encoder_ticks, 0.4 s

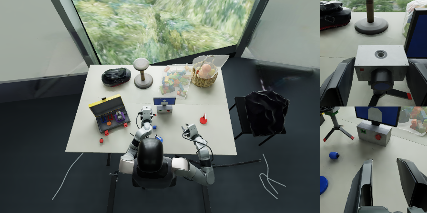R joints 15 -51 -32 -41 59 45 21, 269 -191 153, 81 46 -35, 49 -87 -2, 27. L joints -36 7 -20 -17 -33 52 52, 401 62 140, 96 9 -25, 8 -100 -5, 54. Camera -144 -41 1193, 47 1 -88, 1 -100 0
2215,1466,1685,1584,2717,2564,2286,27,1639,2123,1821,1854,1671,2636,2642,54

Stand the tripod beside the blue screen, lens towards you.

2215,1466,1685,1584,2717,2564,2286,27,1662,2129,1802,1871,1689,2595,2628,13
